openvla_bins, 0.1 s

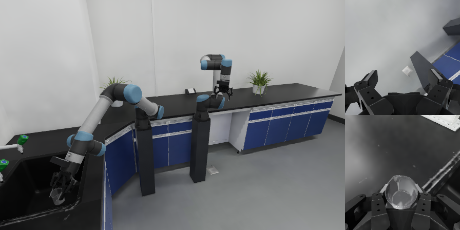R -522 363 804, -29 91 -31, -91 -16 37, 42. L 397 -128 1417, -1 92 38, -91 -17 38, 85. Camera 757, 0 -92 -39

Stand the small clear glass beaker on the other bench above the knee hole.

128 128 128 128 128 128 5 128 128 128 128 128 128 255
